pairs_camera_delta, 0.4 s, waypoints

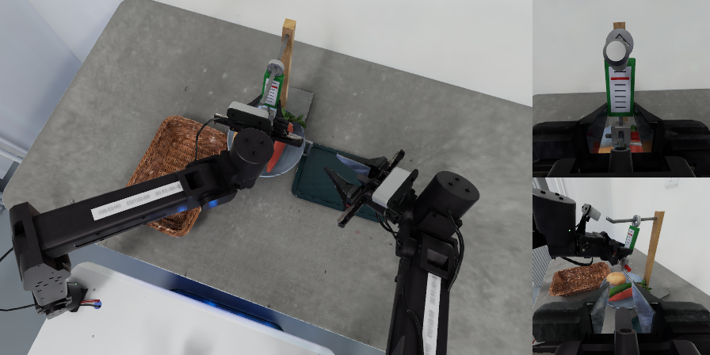R 126 -25 566, -71 -57 41, 68 -69 23, 32. L 6 -150 624, 27 -81 51, 95 29 -4, 36. Camera 805, 0 -30 -95

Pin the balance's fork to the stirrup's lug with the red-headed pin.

R: position x=+0 y=+0 z=+0 rotation rx=+0.0 ry=-0.1 rz=+0.0 grip=+1 | L: position x=+1 y=+7 z=-2 rotation rx=+9.1 ry=+4.3 rz=-0.6 grip=-36
